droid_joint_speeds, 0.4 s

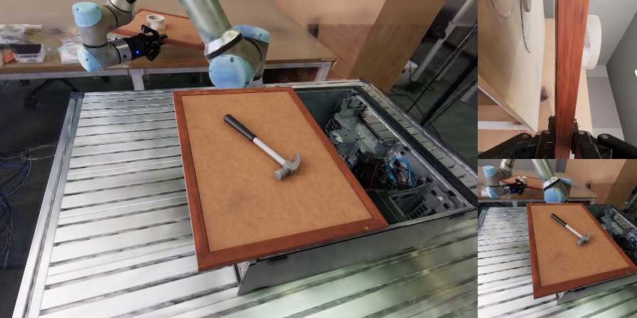R joints -35 -52 108 -57 -158 -90, 247 -314 81, -84 -55 0, 1 0 100, 17. Camera 301 744 508, -28 -63 -73, -95 29 12

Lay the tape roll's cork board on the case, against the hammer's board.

[0.57, -0.11, -0.25, 0.37, 0.13, 0.01, 1.00]
